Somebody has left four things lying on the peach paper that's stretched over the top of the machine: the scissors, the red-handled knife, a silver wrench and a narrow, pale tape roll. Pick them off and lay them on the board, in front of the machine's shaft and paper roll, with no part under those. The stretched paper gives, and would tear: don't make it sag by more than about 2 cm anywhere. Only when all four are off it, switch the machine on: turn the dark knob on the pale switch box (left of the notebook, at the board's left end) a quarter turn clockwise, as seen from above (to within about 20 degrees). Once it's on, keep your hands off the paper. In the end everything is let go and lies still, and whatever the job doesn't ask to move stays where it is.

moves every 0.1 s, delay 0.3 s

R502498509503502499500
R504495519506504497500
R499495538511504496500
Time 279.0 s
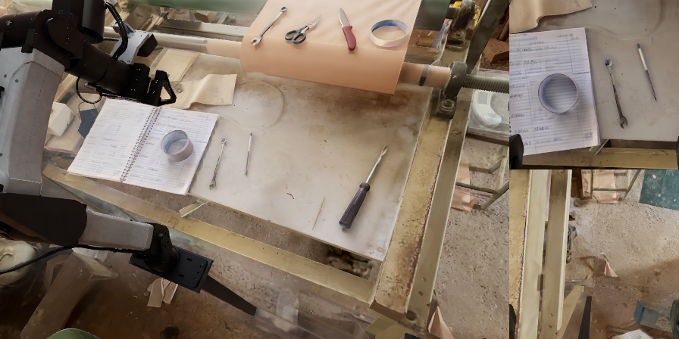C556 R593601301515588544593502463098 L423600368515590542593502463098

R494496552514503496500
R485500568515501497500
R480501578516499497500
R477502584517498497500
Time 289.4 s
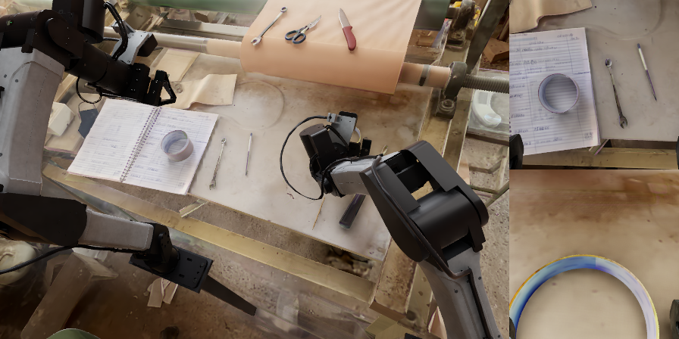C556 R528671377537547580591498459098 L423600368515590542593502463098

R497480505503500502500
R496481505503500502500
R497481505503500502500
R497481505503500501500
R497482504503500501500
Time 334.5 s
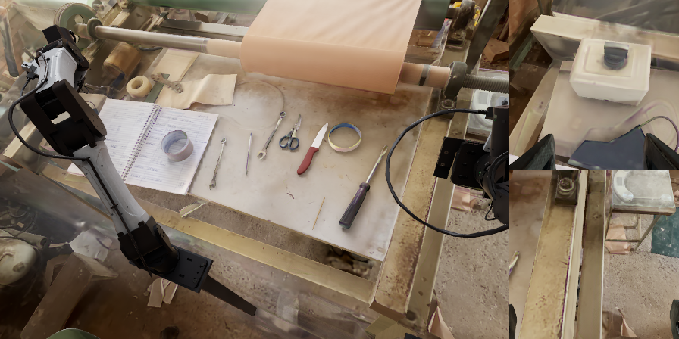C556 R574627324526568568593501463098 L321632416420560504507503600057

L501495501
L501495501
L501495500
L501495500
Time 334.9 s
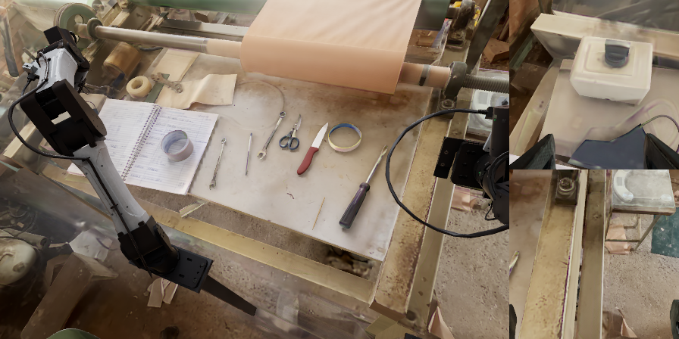C556 R574627324526568568593501463098 L321633416420560504507503600057

L501495500
L501495500
L501496500
L501496500
L501496500
L500496500
L500496500
L491492505502500505500
L482488511503500509500
L464491516504499515500
L449497519503498518500
L441512519501496518500
L440529519499496516500
L453540515496497510500
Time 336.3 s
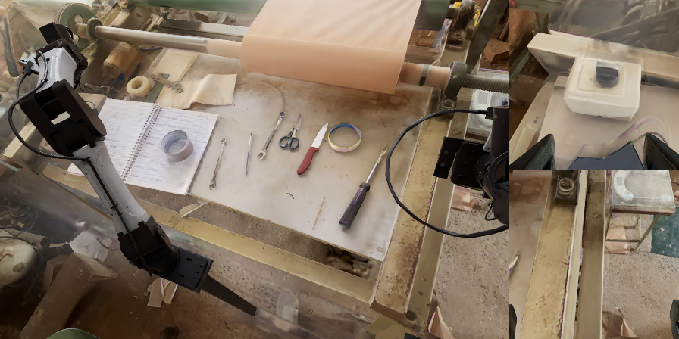C556 R574627324526568568593501463098 L317627419415552507508500600057

L465541512495499505500
L473532509497500503500
L476526507
L478524504500499501500
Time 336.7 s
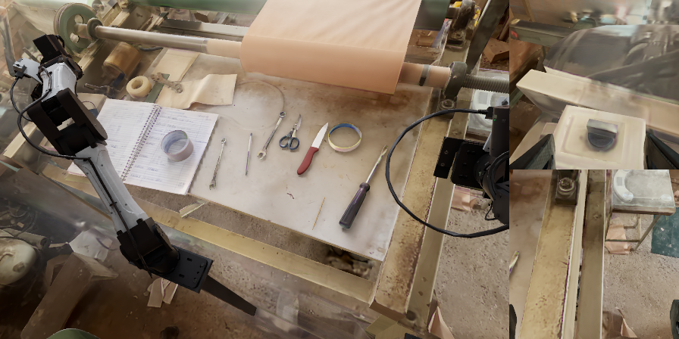C556 R574627324526568568593501463098 L302631423408540504504500600057

L480526503
L486528502
L492529502
L495527503498501498500
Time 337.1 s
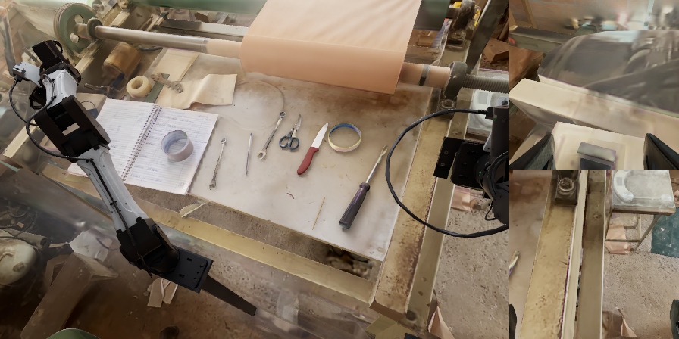C556 R574627324526568568593501463098 L295635424407536503503501600057

L496526504
L496526504
L496527503498501498500
L497526503498501497500
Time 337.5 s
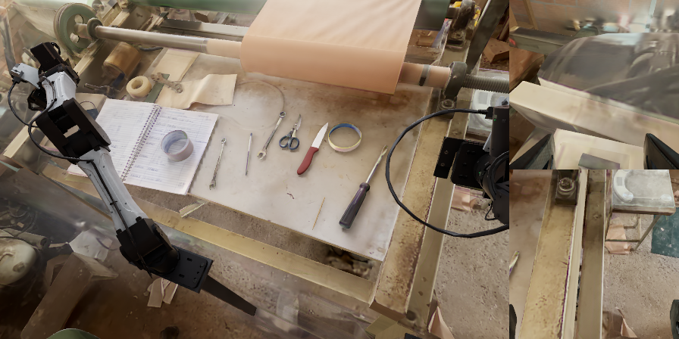C556 R574627324526568568593501463098 L293635424407535502502500600057

L497521502498501497500
L498512501
hold
L500490500
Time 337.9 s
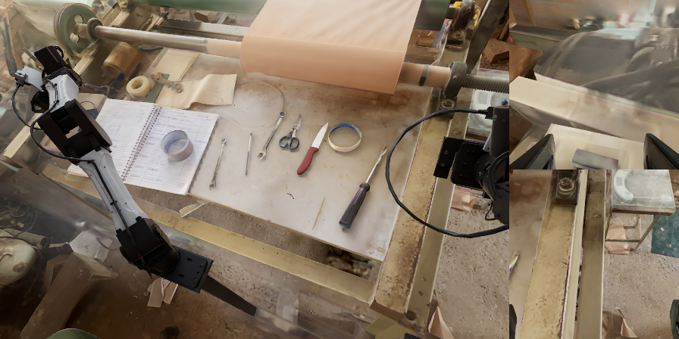C556 R574627324526568568593501463098 L293640425407536502503502600057

L500489501
L501491500
L501493500
L501497499
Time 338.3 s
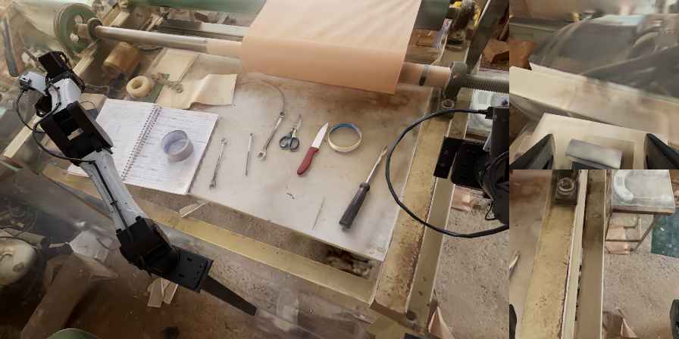C556 R574627324526568568593501463098 L292644425408538502503503600057

L501498499
L501497499
L501497499
L501497499
L501497499
L501496500
L500494500
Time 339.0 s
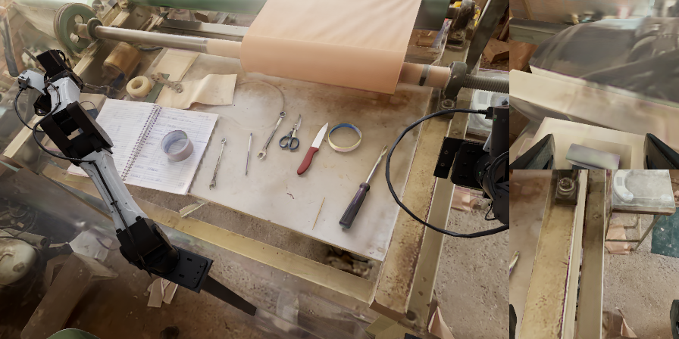C556 R574627324526568568593501463098 L292643425408538502503503600057

L500493500
L500493500
L500494500
L500494500
L500496500
L500498500
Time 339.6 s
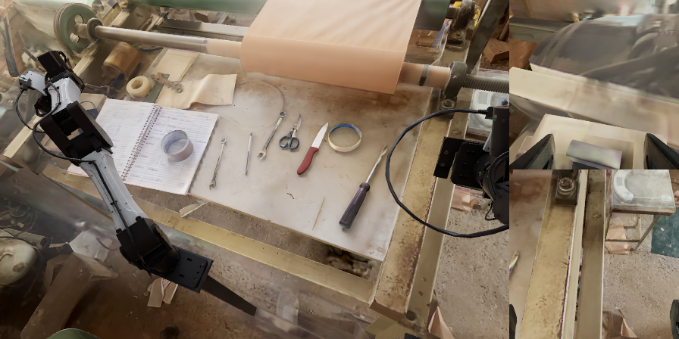C556 R574627324526568568593501463098 L292644425408538502503503600057

hold
hold
hold
L499498502501500501495
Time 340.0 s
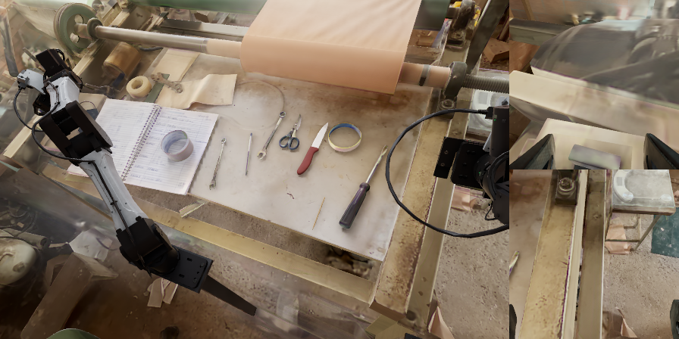C556 R574627324526568568593501463098 L292642425407538502503502600057

L498496503503500502495
L498496503503500502491
L498496503503500502491
L499497503502500502491
L499498502502500502491
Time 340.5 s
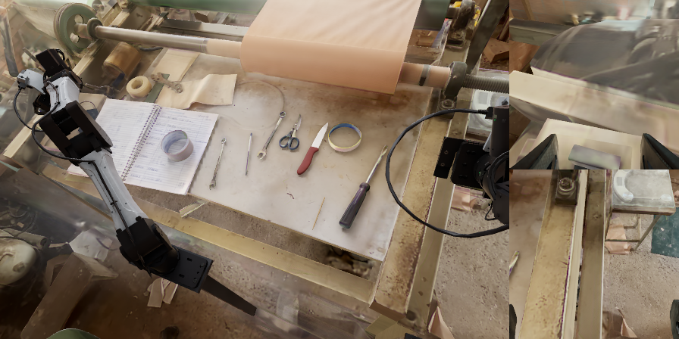C556 R574627324526568568593501463098 L292642425407538502503502600052

L499499502501500501491
L499499501501500501491
L499498501501500501491
L500498503501500501491
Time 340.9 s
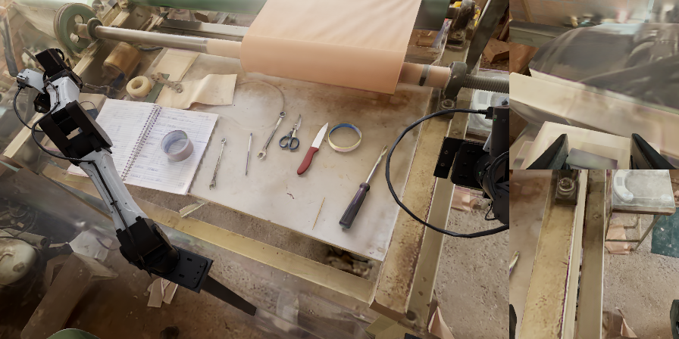C556 R574627324526568568593501463098 L292641425407537503503501600038

L501498504501501501491
L500498503501501501495
L499498503501500501495
L500498505502503500495
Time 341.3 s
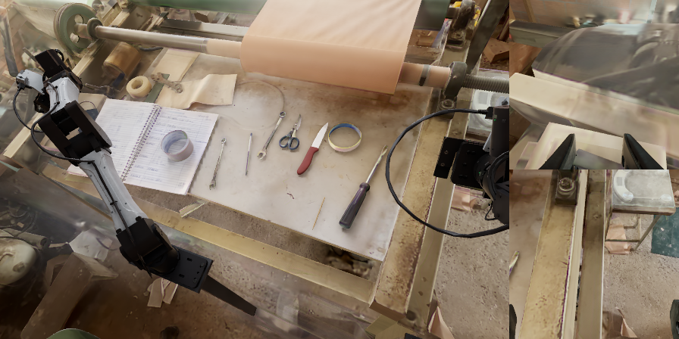C556 R574627324526568568593501463098 L291641424407537502502501600030

L500498507502506499506
L501501507501511496500
L503503509499516493500
L505503511498523490500
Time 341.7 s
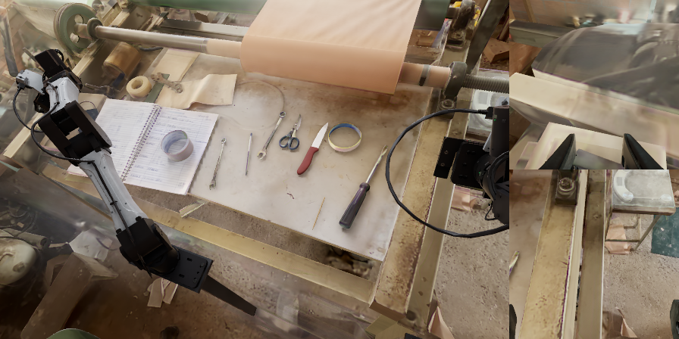C556 R574627324526568568593501463098 L291641424407537502502501600030

L507504513497528489500
L508504512496533488500
L509504511495536489500
L510504510495538491500
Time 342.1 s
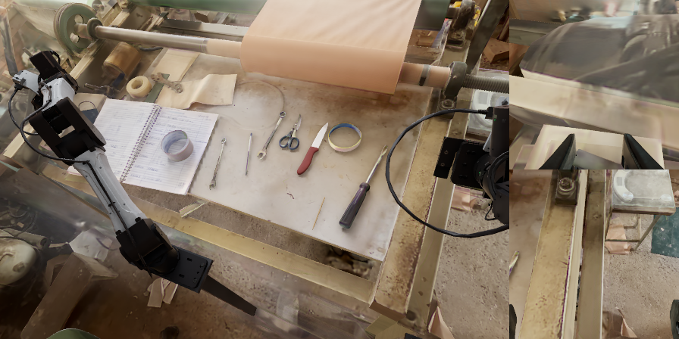C556 R574627324526568568593501463098 L291641425410542513514501599030

L511504510495538492500
L512504509495539494500
L513504507496539496500
L513504505497540498500
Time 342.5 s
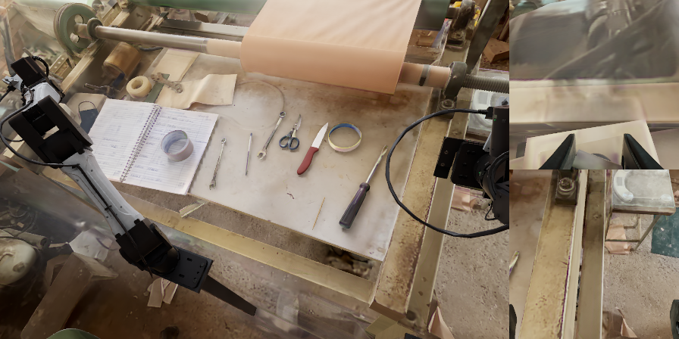C556 R574627324526568568593501463098 L292642425423552537544501590030

L514504504499539499500
L514503503501539500500
L514503502503538501500
L514502501505538501500
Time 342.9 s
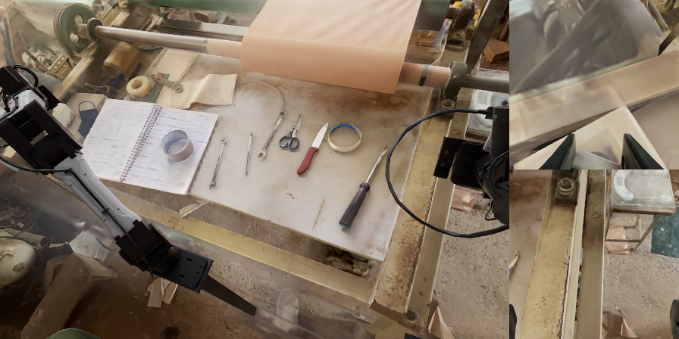C556 R574627324526568568593501463098 L292642425442556559572501570030

L514502501507538501500
L512502500509537500500
L511502499510535499500
L508503498511530498500
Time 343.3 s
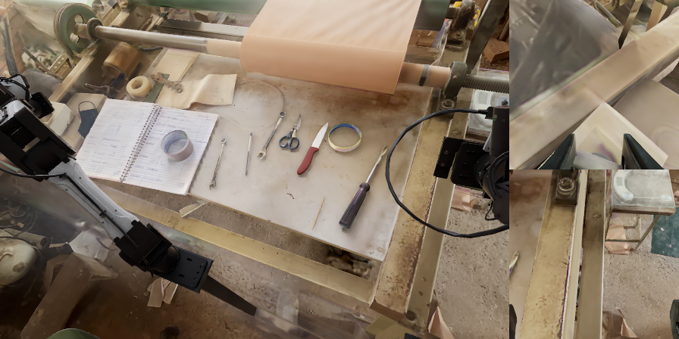C556 R574627324526568568593501463098 L293642425463552577590501543030

L505503498510525498500
L502503498509517498500
L499503498507511499500
L498503498505506499500
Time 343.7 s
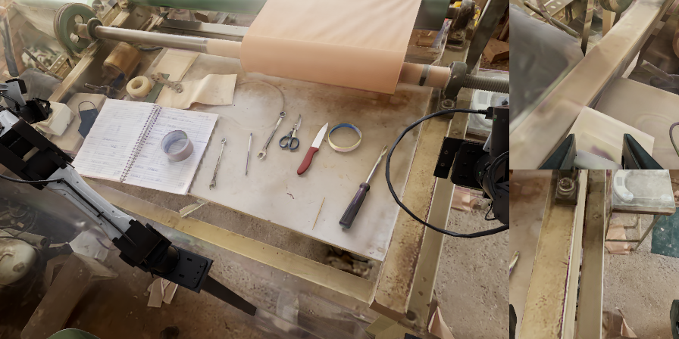C556 R574627324526568568593501463098 L293641425488545589599499514030

L498503498504505499500
L498503498503503499526
L498504498502503499526
L499507498501502498515
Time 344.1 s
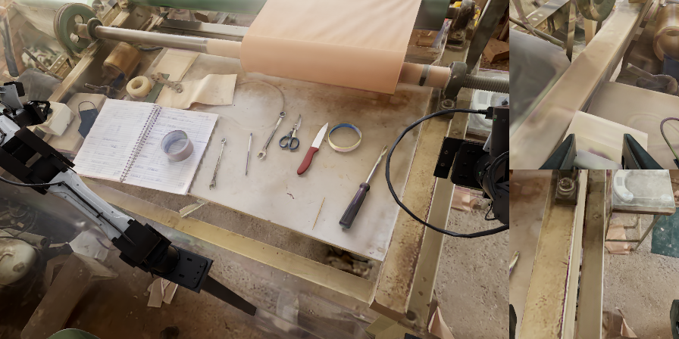C556 R574627324526568568593501463098 L293641425497540591600498504030

L501513498500502496500
L501521497498502495500
L502522498497501495500
L501521499497500496500
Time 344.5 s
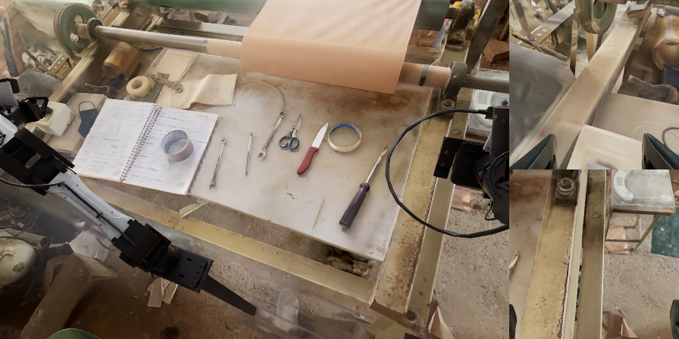C556 R574627324526568568593501463098 L292637425497536593600502502055

L502513499498500497500
L502506499
L502503500
hold
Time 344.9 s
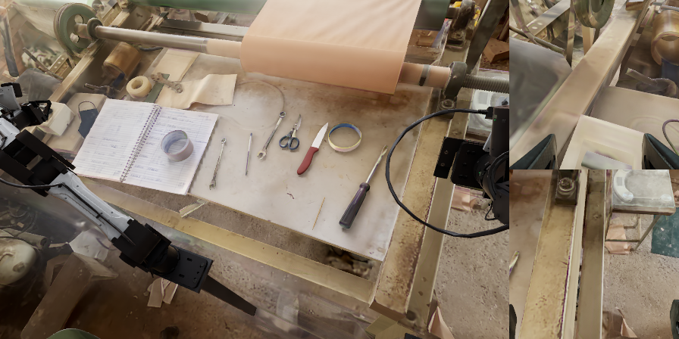C556 R574627324526568568593501463098 L292641425499537593600499501055

hold
hold
L500497500
L501492496501501501500
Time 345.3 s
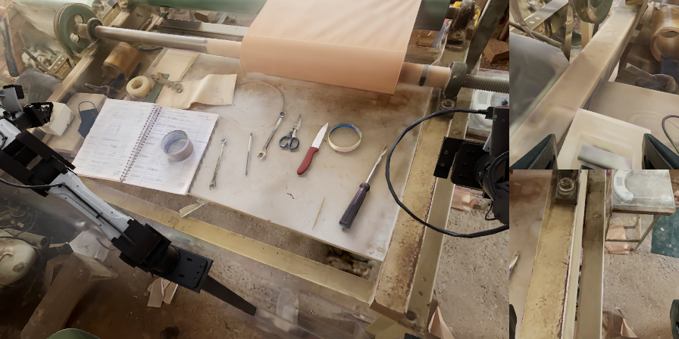C556 R574627324526568568593501463098 L292642425500538593600498501055

L502488491501502502500
L504480478
L504464465502501503500
L507453457501499502515
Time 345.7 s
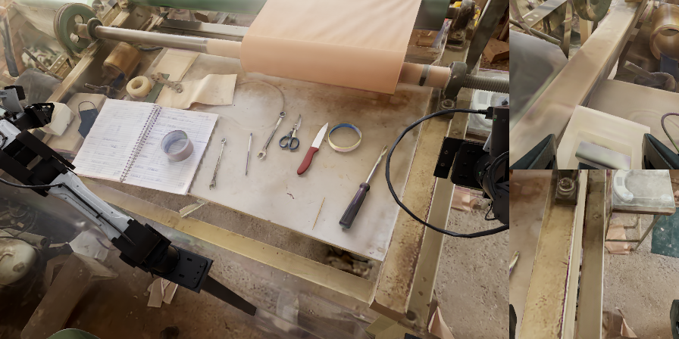C556 R574627324526568568593501463098 L293644424501538592600496501055

L508442457502499504515
L511440465503500505515
L513444474503501506508
L512458483503502505507
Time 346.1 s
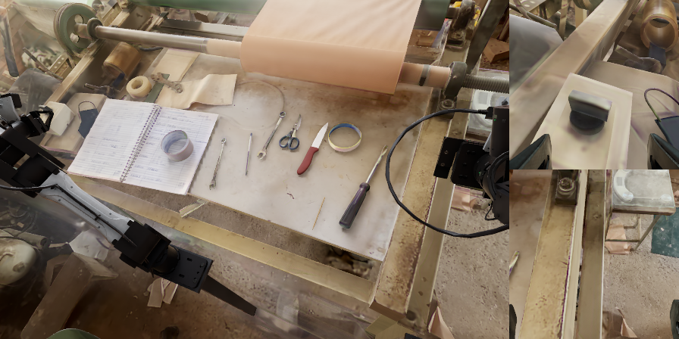C556 R574627324526568568593501463098 L294642414502540591600492501065

L509471488502501503500
L506481492
L504484495
L504481496501501503500
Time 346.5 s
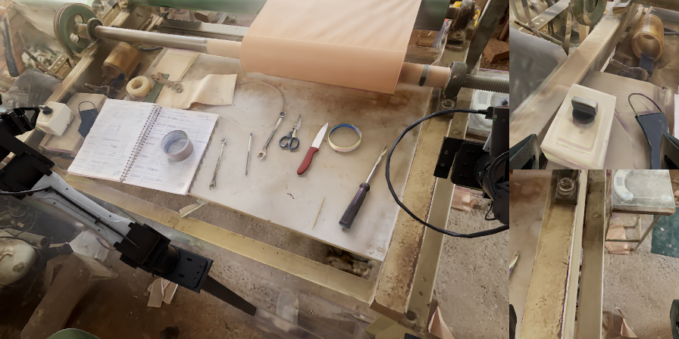C556 R574627324526568568593501463098 L296630406500538592600496502078

L503480497502501504500
L503479497502501504500
L503478497502500504500
L502480498502500504500
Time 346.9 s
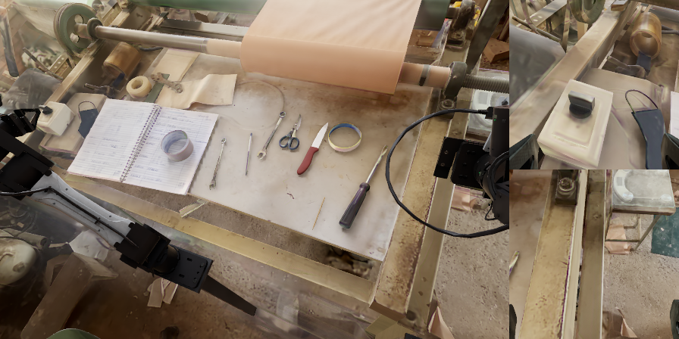C556 R574627324526568568593501463098 L297631405501539592600494502079

L502484498502500503500
L501493499
hold
L499506500
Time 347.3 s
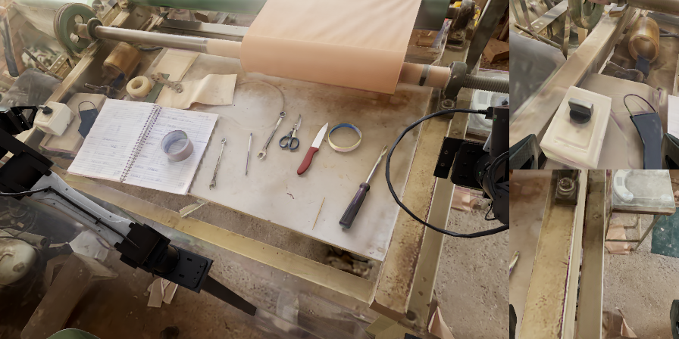C556 R574627324526568568593501463098 L297627404500538592600496501079

L498505501
L498504501
L498503501
L498503501
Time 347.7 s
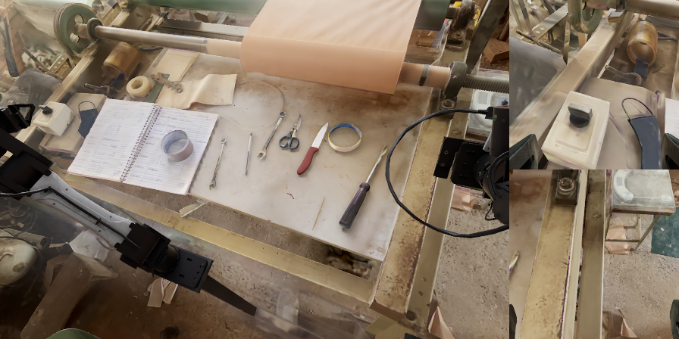C556 R574627324526568568593501463098 L298625404500537593600497501079

L498503501
L499504501
L499504501
L499504501
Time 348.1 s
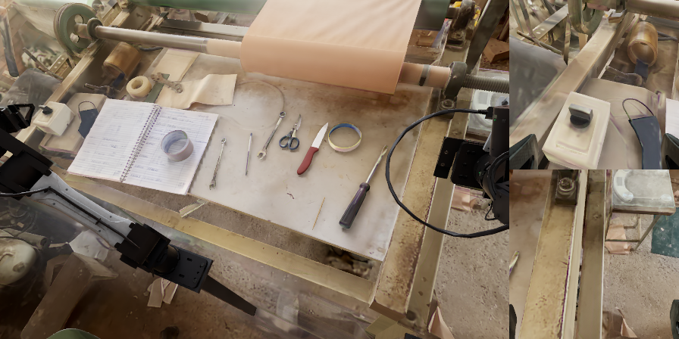C556 R574627324526568568593501463098 L298624404500537593600498501079

L499504500
L499504500
L499504500
L499504500
L499504500
L499504500
L499504500
L500503500
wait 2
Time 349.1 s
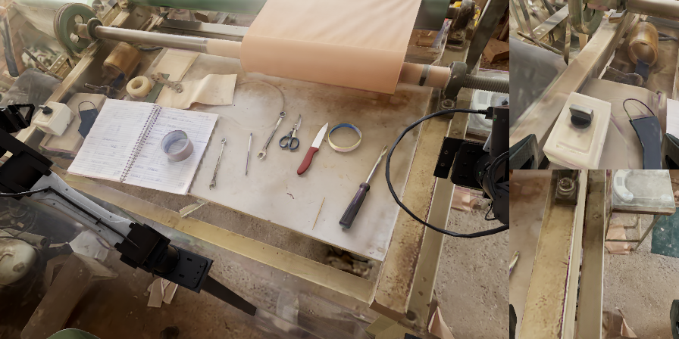C556 R574627324526568568593501463098 L298625404500537593600498501079

hold
hold
hold
hold
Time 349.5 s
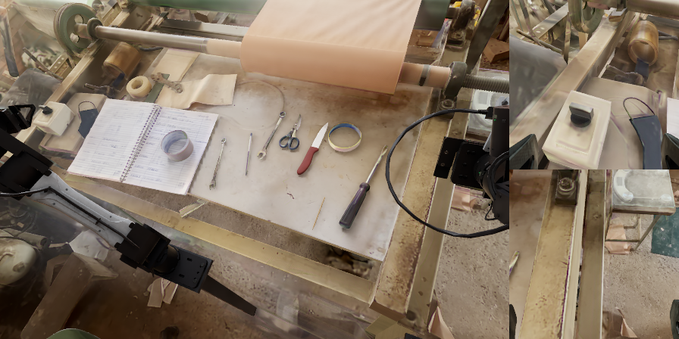C556 R574627324526568568593501463098 L298625404500537593600498501079

hold
hold
hold
hold
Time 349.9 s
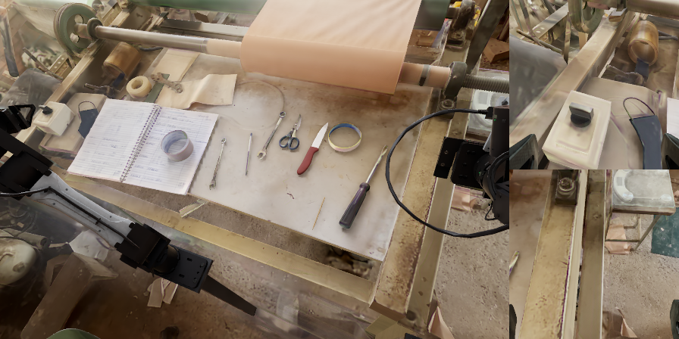C556 R574627324526568568593501463098 L298625404500537593600498501079

done
